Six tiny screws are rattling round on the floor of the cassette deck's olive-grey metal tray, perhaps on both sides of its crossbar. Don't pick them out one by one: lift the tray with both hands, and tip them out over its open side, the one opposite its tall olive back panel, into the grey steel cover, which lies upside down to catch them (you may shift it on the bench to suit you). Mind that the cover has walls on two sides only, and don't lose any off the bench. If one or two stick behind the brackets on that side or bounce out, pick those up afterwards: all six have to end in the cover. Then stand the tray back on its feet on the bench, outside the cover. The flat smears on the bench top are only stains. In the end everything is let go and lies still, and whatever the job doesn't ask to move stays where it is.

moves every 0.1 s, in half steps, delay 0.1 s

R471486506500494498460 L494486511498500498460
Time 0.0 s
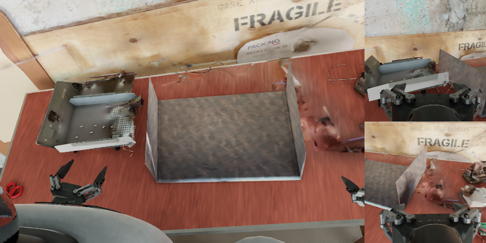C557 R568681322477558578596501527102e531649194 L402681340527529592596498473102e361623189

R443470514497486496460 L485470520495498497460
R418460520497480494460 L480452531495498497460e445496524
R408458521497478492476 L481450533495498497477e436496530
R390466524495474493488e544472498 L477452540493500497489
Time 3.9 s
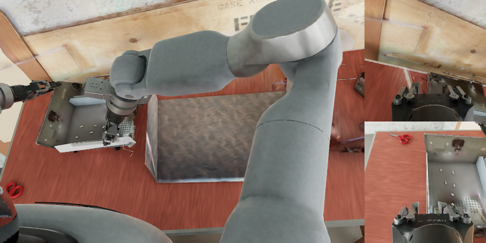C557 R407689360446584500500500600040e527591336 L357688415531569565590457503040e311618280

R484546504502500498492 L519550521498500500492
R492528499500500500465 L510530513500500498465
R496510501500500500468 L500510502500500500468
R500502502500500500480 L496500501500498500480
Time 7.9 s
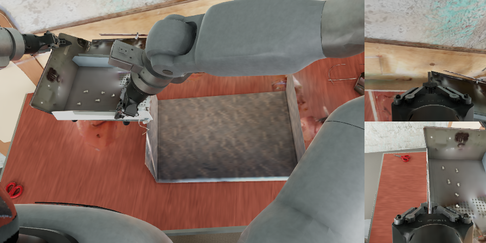C557 R431654355436576510510496599007e557567315 L393646417527571565595469493002e317615300

R604510481500504502493 L618504489501506504498
R603516483499506504493 L613510488501506506498e548512568
R600520481499506504493 L613510488501506506498e548502566
R596524482501506504493 L609514488501508506498
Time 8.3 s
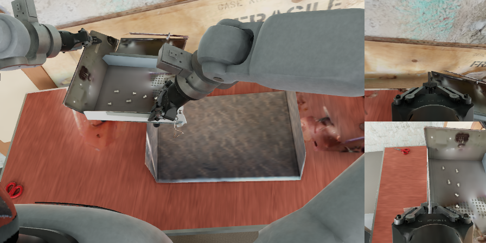C557 R452656351435575512513495599007e572568298 L416646415528571565595472491002e327621313

R597526484501506504493 L608518490501508506498
R589530485499506504493e548548414 L602522491501506506498
R583530486499506504493e539552420 L594522492501506506498e554492553
R569530488499506504493 L582522492501506506498e543480546
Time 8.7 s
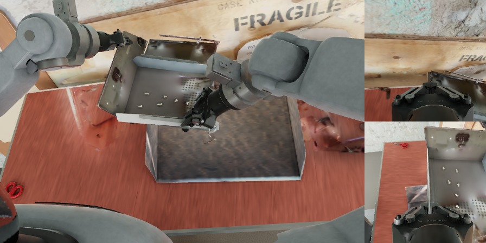C557 R470661348433573515516495599007e582575281 L437650413528572564596474487002e340624325

R561528491 L572518496503506506498
R555528490500504502493 L562520495503504506498
R549528491e513528454 L558520496501504506498
R527518494 L534512497e521486519
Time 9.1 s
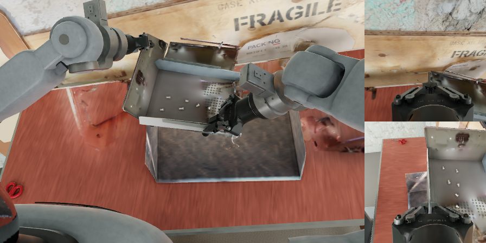C557 R482665346432571517519495598007e586581269 L451654411528572563596477484002e348623332

R508508499 L510502501e501480510
L502496502
hold
R500504498
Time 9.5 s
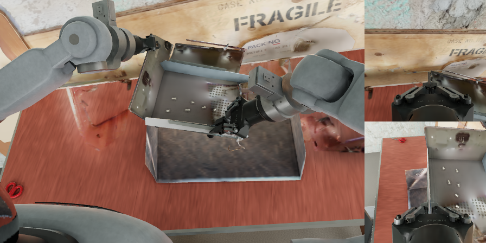C557 R485667346432571517519495598007e587583267 L454655411527573563596478484002e350621334

R500504498
hold
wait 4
R505520503501500506493 L507512505503500504499
R507538509501500510493 L512524510503500508499
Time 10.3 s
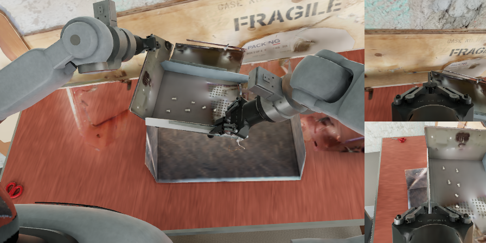C557 R485668346431571517519495598007e587583267 L454655412527572564596479483002e351621335

R512552510499502510493 L516540512501500510499
R512556514502500512492 L514544514501500510499e523486519
R512562514502500514492 L516546516502500512499e528482522
R512562516502500514492 L516542516502500514499
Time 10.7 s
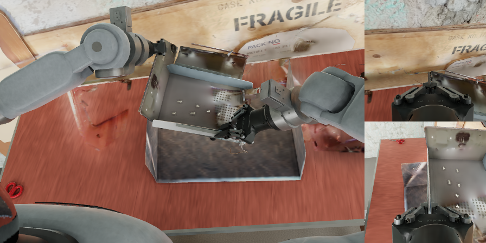C557 R487678349426565518520495598008e587586270 L458662414522573565597486482002e356621337

R510540511501502508492e498528514 L512528510501498510498
R501526508502502514492e497530508 L507506507502498516498
R496522511505500523493 L509490509505500521498e543462532
R495510509503500524493 L509476505505500521499e539446533
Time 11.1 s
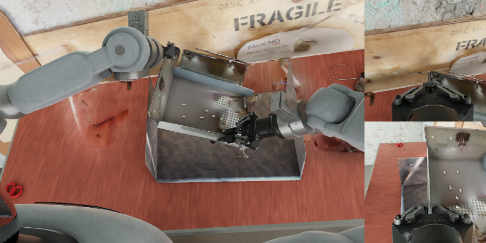C557 R488686351420556520521495598007e586591274 L461666416514573567598498482002e363619341

R492496503503500520493 L502472502503498520498
R492490503504500516493 L500470502504498516498
R494494501501500510493 L498482500501500510498e512452516
R494496499501500508493 L496488501501500508498e508442515
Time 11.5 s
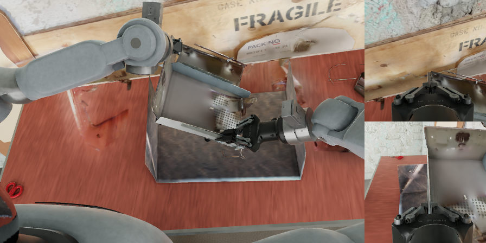C557 R486686351413545521521496598007e585595276 L462661416505573568598510482002e370611346

R494494503503500508493 L498484502503500508498
R494494503501500508493 L498484502503498508498
R494494501501500508493 L496488503501498508498e514452510
R494494501501500508493e501514496 L498488502501498508498e514440510
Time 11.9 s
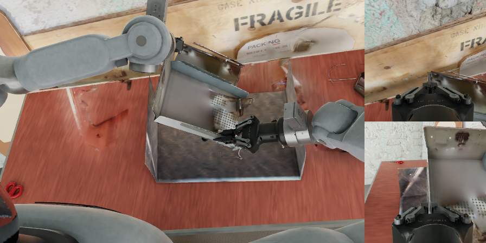C557 R485686351411540521522496598007e585596277 L462658415501572569597516482002e372603348

R494494501503500508493e501516494 L498486502503498506498
R496494501 L498488502501500504498
R498496500 L496496503e505470503
R498494500 L495496505e502472502
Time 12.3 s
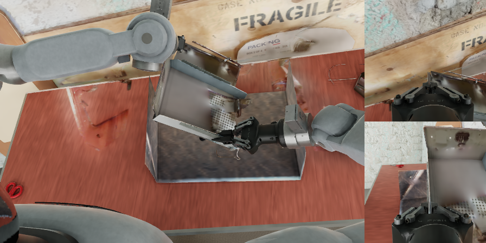C557 R484685351410537522522496597007e585598277 L463656415499572569596519482003e374596350

R500496500 L495498505
L496498503
L494500503
L494500503
L494500503
L494500503
R488480502499498494493 L472490504499496494498
R479462505496496486493 L450482505498494486498
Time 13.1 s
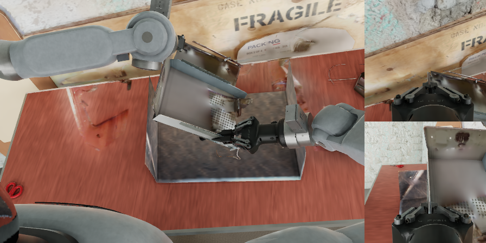C557 R484685351410537522522496598007e585597277 L462656415499572569597518482003e372593349

R471444508497492480493 L436472507499492478498
R469440509499492476493 L432468506499492476498e408476467
R457432508498492474493 L420470504496492474498e396478454
R447428508496490472493 L410470505496490472498
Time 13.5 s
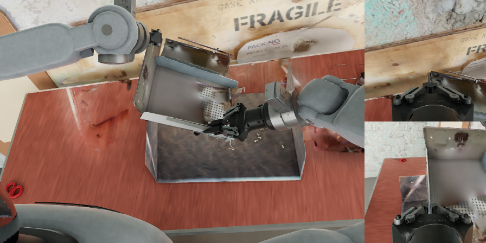C557 R478675353416551516517496599007e585592277 L449652416507574567599503487002e356591343

R437428509496490472493e483474547 L400472505496490470498
R431428512496490472493e475474562 L396474505498490470498
R421436510496490474493 L391480502496490474498
R414442508497490476493 L391484502497492476498
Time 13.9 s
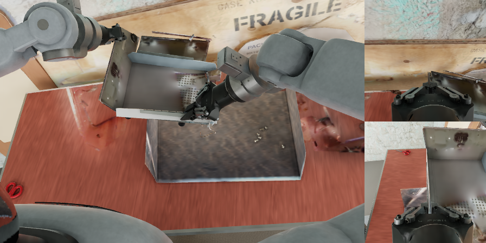C557 R466661355427568509509497600007e581585288 L428647416518573566598482494002e333591328

R406452510499492480493 L389488504497494480498e424522406
R402462508498494484493 L389492504497494482498e436522408
R398476509498496488493 L390496506500496488498
R395484511499498494493 L390498508501496492498
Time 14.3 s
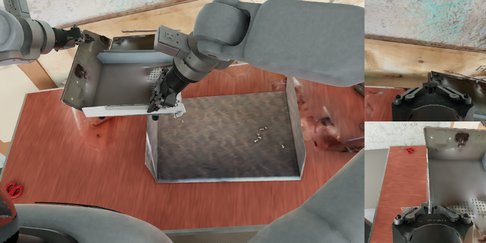C557 R446652356437577504504498600007e568578306 L405645417524572565595470498002e318594309

R392498508499498496493 L390508508499496494498
R390508508 L390518508
R398528507499498496493e409492568 L396540505499498494498
R406544506497498494493e404490561 L404558504497498492498
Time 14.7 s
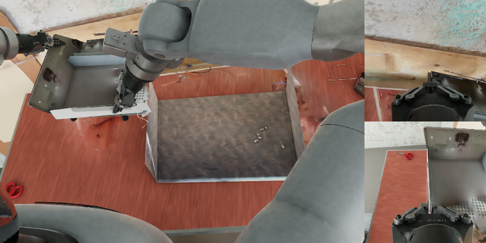C557 R425653358439579504503498600008e552577321 L383647418526571565594467499002e311593295

R424562505497498494492 L419580502497496492498
R438574507499500494492 L432588502499496494498
R454586507497500494492 L449600499497496492499
R464588505497500494492e437516527 L460602500497496492499
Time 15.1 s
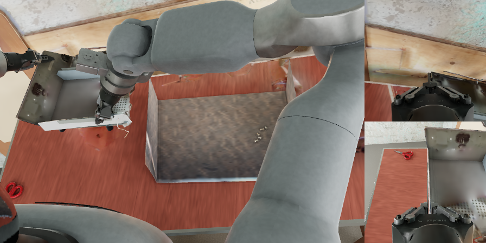C557 R410666359442582502501498600008e536579331 L367662419528571565593463500002e308593288

R479586507499500494492e446512520 L474596500497498494499
R487582506499500494493 L482592499497498494499
R493574507499500494493 L488580500499498494499
R495566507 L490572497499498494499
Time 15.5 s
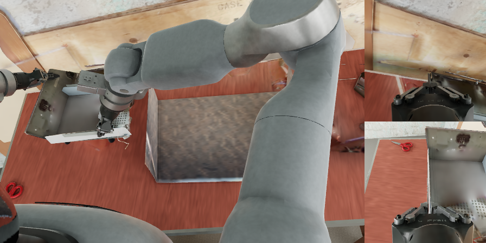C557 R405683359445583501500499600008e526584335 L362681419529571564592460502002e309595290

R497554507 L492560499499498494499e505524509
R497548507499500496493 L494552499e505526507
R499534508 L494534501
R501522508 L498520502
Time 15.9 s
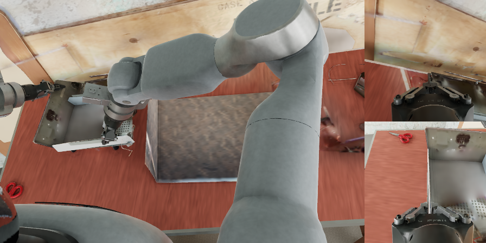C557 R404693359446584500500500600007e522590337 L360693418530571564591459503002e310599292

R503516506 L502512502
R503516506 L502510502
R503512504 L502510498
R504508501 L501508496
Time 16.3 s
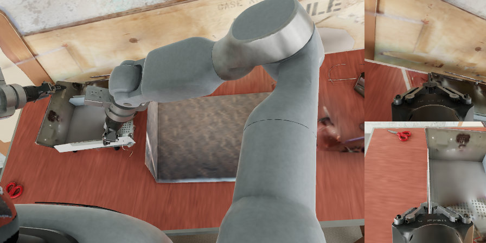C557 R403695360446584500500500600008e521591337 L360695419530570565591459503002e310600293

R504506501 L501508496
R504506501 L503508495
R504506499 L503508493
R504504499 L503508493
R504504499 L503508493
R504504499 L503508493
R504504499 L503508495
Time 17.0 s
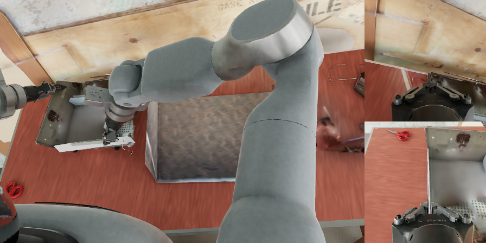C557 R403696360446584500500500600008e521592337 L360695419530569565591458503002e310600293

R504504499 L501508496
R504504499 L501508496
R502504500 L501508494
R502502500500500500533 L501508494498500500538
R502502500500500500533 L501508496498500500538
R500500502500500500526 L499508494498500500530
R498496502500500502509 L495508495498500500511
R499496504 L495506495
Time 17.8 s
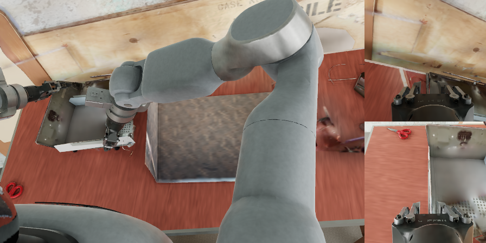C557 R404697359447585500500500600038e521592337 L361695419531569565590457502038e311600294

R499496504 L495504497
L496502499
hold
R510472501502500500511 L486474488500500500511
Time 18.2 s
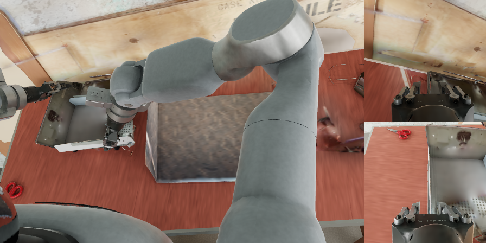C557 R404696360447585500500500600038e522591337 L360695419531569565590457502039e310600293

R522446501502500500511 L474448475500500500511
R527424502500500500508 L470422472502498500507
R530420500 L475416469
R532418499 L481416464
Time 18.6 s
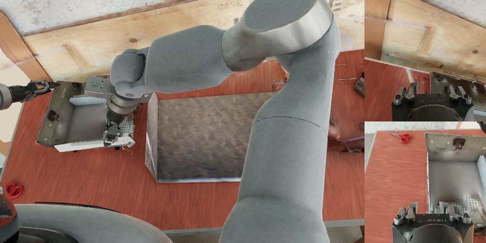C557 R409686360447585500500500600049e527585335 L354685413530570565590458504049e308595285

R534418497 L480416462
R532422497 L486420462
R530426500e525428474 L488422461
R516456500e510448484 L499454478
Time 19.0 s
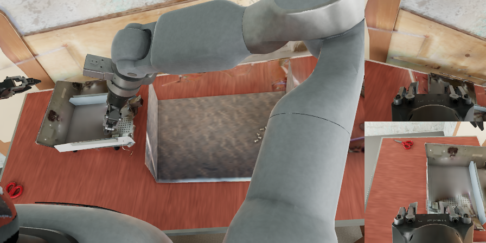C557 R415670360447585500500500600049e534575332 L349670405530570565590457504049e305588273

R508488501 L504482497
R503506495 L506498501
R503504495 L504498501
R502502498 L502496502
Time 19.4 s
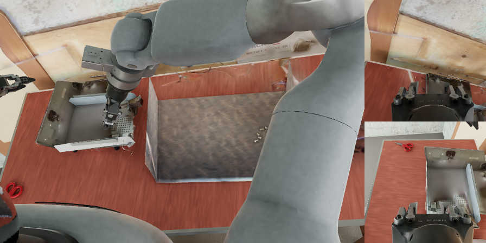C557 R416666360447585501500499600049e535569330 L348666403530570565590457503049e305587269

R502502498 L502496502
hold
hold
hold
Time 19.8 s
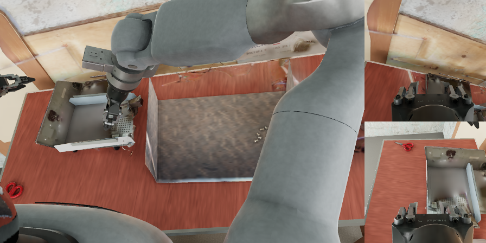C557 R417666360447585500500499600049e535569330 L349666403531570565590457503049e305587269

hold
hold
hold
hold
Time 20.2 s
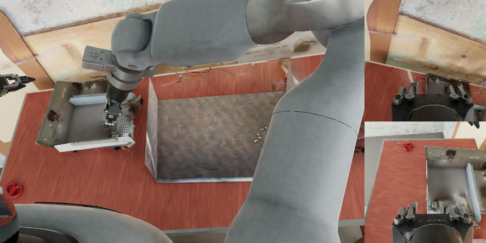C557 R417666360447585500500500600049e535569330 L349666403531570565590457503049e305587269

hold
hold
hold
hold
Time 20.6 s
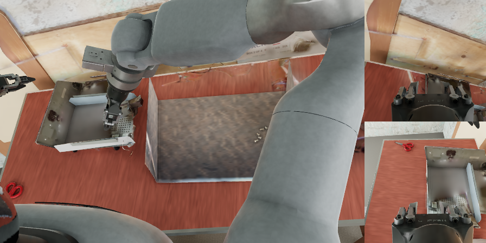C557 R417666360447585500500500600049e535569330 L349665403531570565590457503049e305587269

done
